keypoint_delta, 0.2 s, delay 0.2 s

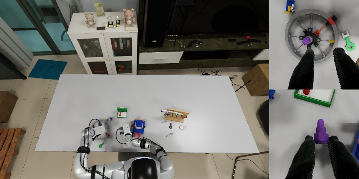R -69 1127 275, -20 64 74, 97 1 25, 18. L -260 1015 217, 20 94 26, 31 20 -93, 25. Camera 1169, 0 87 49, 100 0 0

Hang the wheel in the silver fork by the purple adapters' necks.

R500500500518500505482500495 L496542501459507460481518457
